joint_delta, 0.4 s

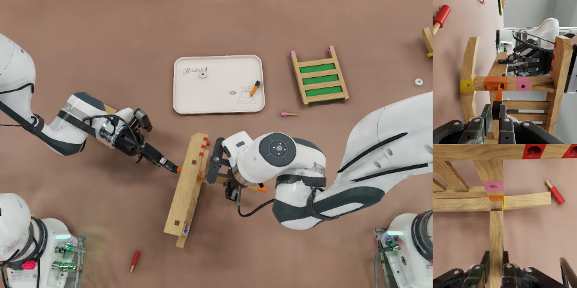R joints 63 13 7 -143 -8 172 3, 158 -11 81, 7 25 -96, 97 -24 1, 16. L joints 13 42 -31 -140 -67 112 81, 205 164 84, -52 -85 -5, -3 -4 100, 12. Camera -82 7 1034, 35 2 -94, -1 -100 -2

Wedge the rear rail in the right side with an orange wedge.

R500500500499500501500484 L496493495501501504482488
